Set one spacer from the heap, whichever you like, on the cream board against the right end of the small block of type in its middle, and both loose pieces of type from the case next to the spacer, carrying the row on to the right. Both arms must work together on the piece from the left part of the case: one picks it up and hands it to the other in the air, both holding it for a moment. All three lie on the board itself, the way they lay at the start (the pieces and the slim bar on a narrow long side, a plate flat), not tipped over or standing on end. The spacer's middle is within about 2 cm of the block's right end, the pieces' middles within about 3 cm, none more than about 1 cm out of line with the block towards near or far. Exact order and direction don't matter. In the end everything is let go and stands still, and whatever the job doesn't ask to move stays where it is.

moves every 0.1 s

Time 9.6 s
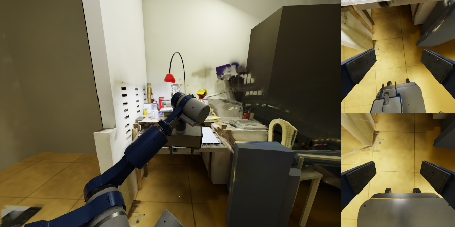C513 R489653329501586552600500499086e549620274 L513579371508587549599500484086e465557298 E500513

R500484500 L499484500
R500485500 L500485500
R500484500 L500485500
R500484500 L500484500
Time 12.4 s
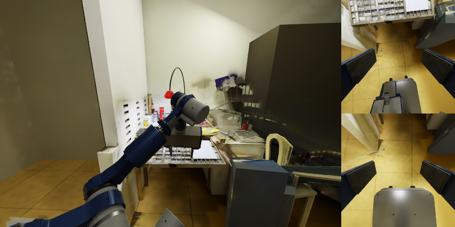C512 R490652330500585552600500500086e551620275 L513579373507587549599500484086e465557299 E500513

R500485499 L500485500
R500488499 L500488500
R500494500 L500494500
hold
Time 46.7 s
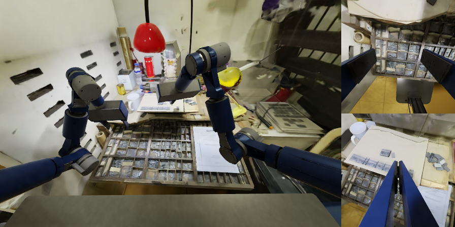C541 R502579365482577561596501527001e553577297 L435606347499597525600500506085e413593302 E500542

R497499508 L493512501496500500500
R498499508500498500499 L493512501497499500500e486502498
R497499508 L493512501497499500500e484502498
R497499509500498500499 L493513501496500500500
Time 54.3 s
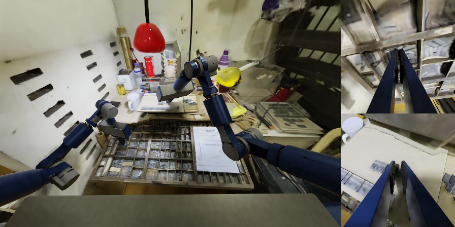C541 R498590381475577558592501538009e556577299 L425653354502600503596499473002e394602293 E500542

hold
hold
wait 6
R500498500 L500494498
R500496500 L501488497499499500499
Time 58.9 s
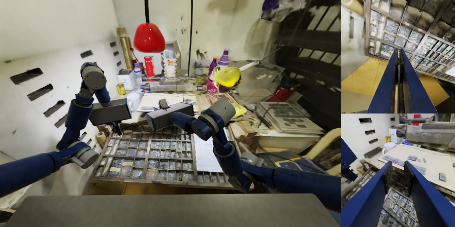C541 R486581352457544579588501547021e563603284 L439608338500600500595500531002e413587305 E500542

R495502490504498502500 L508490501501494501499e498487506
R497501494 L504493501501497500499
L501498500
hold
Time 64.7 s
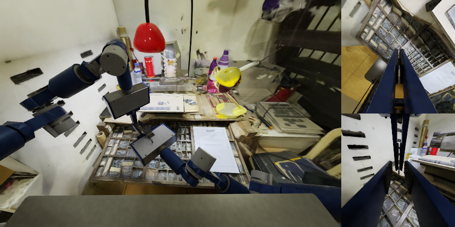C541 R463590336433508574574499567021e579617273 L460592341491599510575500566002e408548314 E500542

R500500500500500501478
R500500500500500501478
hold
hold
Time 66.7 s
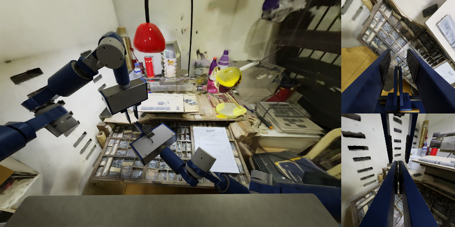C541 R463590337433507574574499567001e579617273 L458588343491599510575500566030e409549314 E500542

R504497504499501499499 L497497502
R507495509499502499499 L495498502
R508493511499503500499 L494497502e506512500
R508494511499503499499 L494497501e510516499
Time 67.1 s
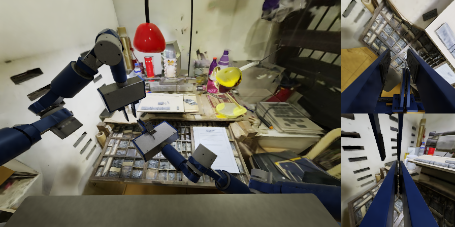C541 R466589340436510576576500565001e578617274 L456587344491599510575500566030e411552314 E500542

R508494511499503499499 L495499500
R506495508 L496499501
R506495508499502500499 L498499501e509510499
R508494510499503499499 Le512512499
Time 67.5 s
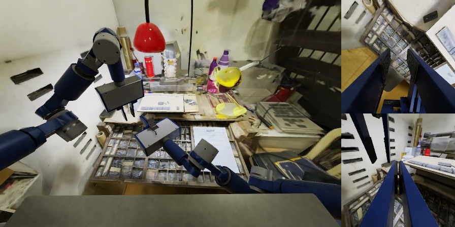C541 R469587344439511578579500562001e578615276 L454587344491599510575500566030e413555314 E500542

R508494511499503499499
R508494510499502500499
R508493510499502500499
R506495508499502499499 Le509508499
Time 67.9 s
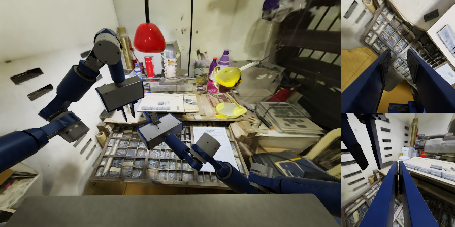C541 R472584348441513580580501559001e577614278 L454587344491599510575500566030e414557314 E500542

R507496508499503499499 Le510508498
R508496510499503500499
R509495511499503500499
R509495511499503499499
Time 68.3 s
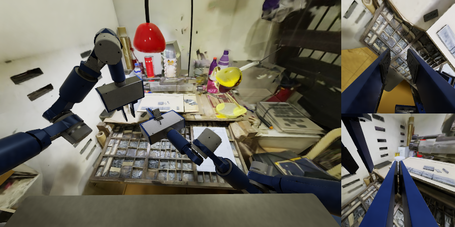C541 R476583352445515582583501555001e577612280 L455587344491599510575500566030e416558313 E500542

R509495510499502499499
R507496508499502500499
R507497508499502500499 Le507505499
R510499509499502499499 Le507505499
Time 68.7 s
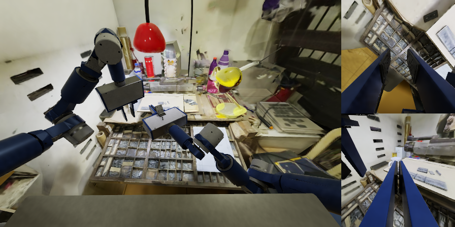C541 R479581356447516584585502553001e577611282 L454587344491599510575500566030e417559313 E500542

R511499509499502499499
R511499509499503499499
R511499510499503500499
R508499508
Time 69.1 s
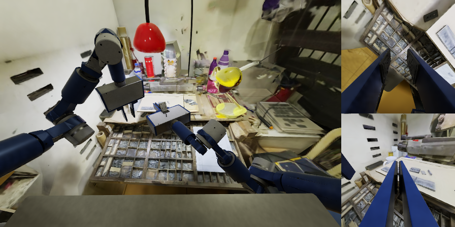C541 R483581360451518585587502550001e578610283 L454587344491599510575500566030e418560313 E500542

R509500508499502499499
R510500508498503499499
R511499509
R511499509499502500499
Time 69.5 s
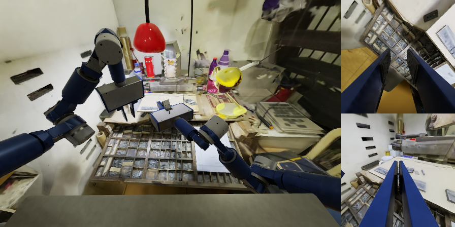C541 R487581363454520586588502547001e579609284 L454587344491599510575500566030e418560313 E500542

R512500510499503499499
R509499508
R509499508499502499499
R510500508499503500499 Le504503499
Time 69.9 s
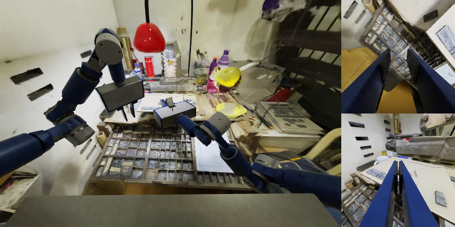C541 R491581367457522587590502544001e580608286 L454587344491599510575500566030e418560313 E500542

R509500508 Le505503499
R509500508499502499499
R509500507
R507499506499502500499
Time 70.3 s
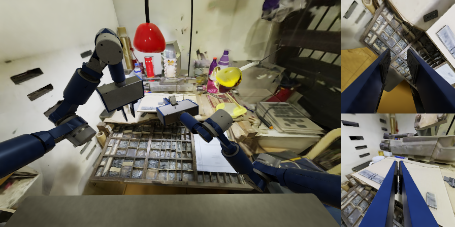C541 R495581370459523588591502541001e581608287 L454587344491599510575500566030e419561313 E500542

R506500506
R504499504
R503502503
R503504503500501499499
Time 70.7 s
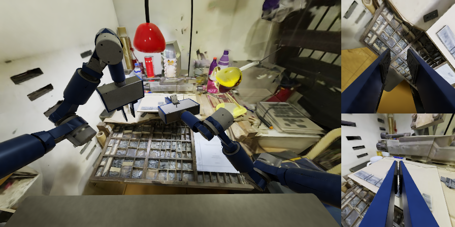C541 R497581372460523589591502540001e581608287 L454587344491599510575500566030e419561313 E500542

R502504503
R502504503
R502504502
R502504502
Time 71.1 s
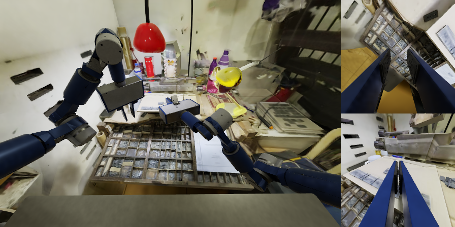C541 R497583373461523589592501540001e582608287 L454587344491599510575500566030e419561313 E500542

R501503502499501500499
R501504502
R501504502
R502503503
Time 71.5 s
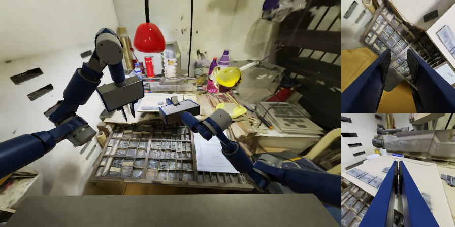C541 R498584373462524589592501539001e582608287 L454587344491599510575500566030e419561313 E500542

R502503503
R502503502
R501503502
R501503502500501500499
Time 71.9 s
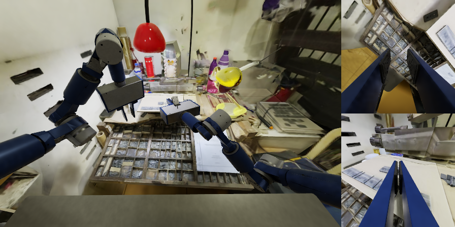C541 R499586375462524589592501539001e583609287 L454587344491599510575500566030e419561313 E500542

R501502501
hold
hold
hold
R499502501
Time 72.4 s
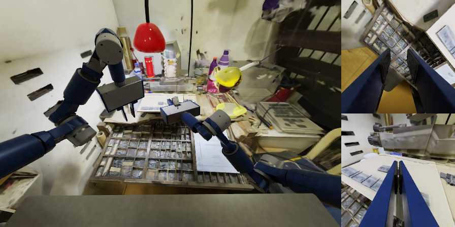C541 R499586375463524590592501538001e583609286 L454587344491599510575500566030e419561313 E500542

R499504502
R499504502
R499504502
R499504502
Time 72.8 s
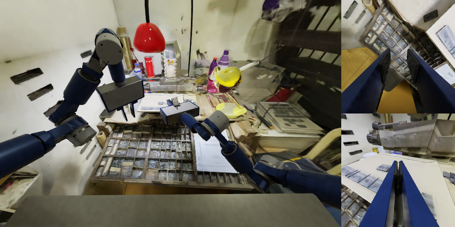C541 R498588376463524590592501538001e583609286 L454587344491599510575500566030e419561313 E500542

R499502501
hold
hold
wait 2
R500500500500500500514
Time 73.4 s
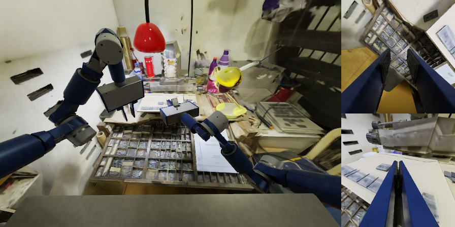C541 R498588376463524590592501538005e583609286 L454587344491599510575500566030e419561313 E500542

R500500500500500500507
hold
hold
hold
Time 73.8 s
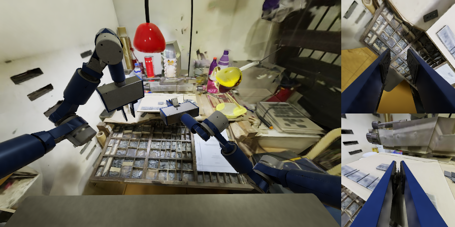C541 R498588376463524590592501538006e583609286 L454587344491599510575500566030e419561313 E500542

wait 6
R501495497
R501489494500501501500
R498486493494501499500
R494485492489500496500
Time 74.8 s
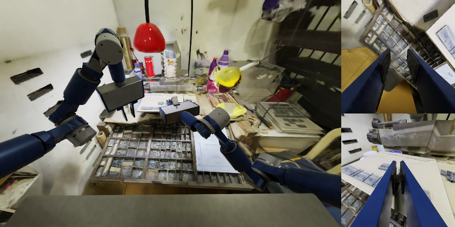C541 R498586374464531588593502537006e579606288 L454587344491599510575500566030e419561313 E500542

R492482492488500495540
R492482492487500495540
R492482492487499496540
R492482491487499496540
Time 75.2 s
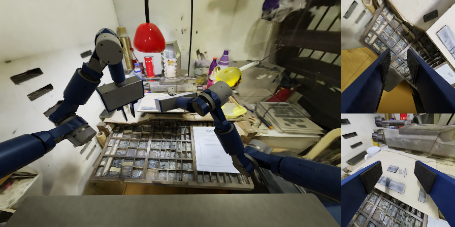C541 R496579371467550580593502537071e568594295 L454587344491599510575500566030e419561313 E500542

R495489495493500497524
R497495498499500499506
hold
hold
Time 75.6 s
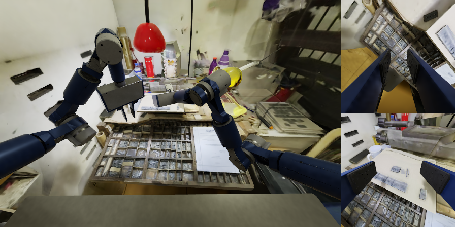C541 R494576370468553579593502537085e564589296 L454587344491599510575500566030e419561313 E500542

hold
hold
hold
hold
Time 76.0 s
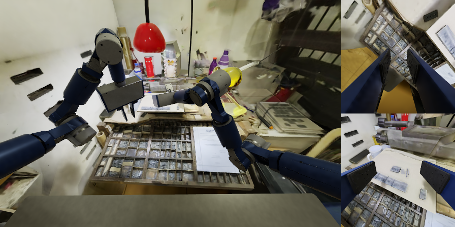C541 R494576370468553579593502537085e564589296 L454587344491599510575500566030e419561313 E500542

hold
hold
hold
hold
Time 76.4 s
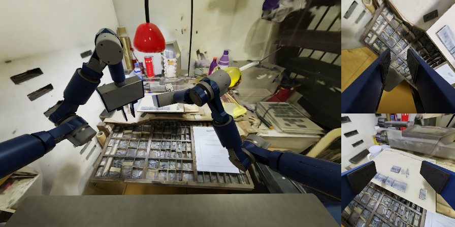C541 R494576370468553579593502537085e564589296 L454587344491599510575500566030e419561313 E500542

hold
hold
hold
hold
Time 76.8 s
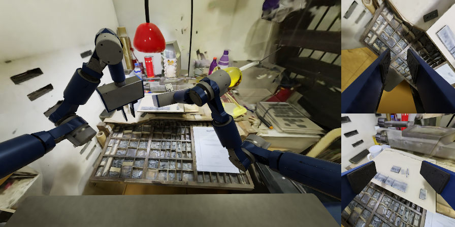C541 R494576370468553579593502537085e564589296 L454587344491599510575500566030e419561313 E500542

done
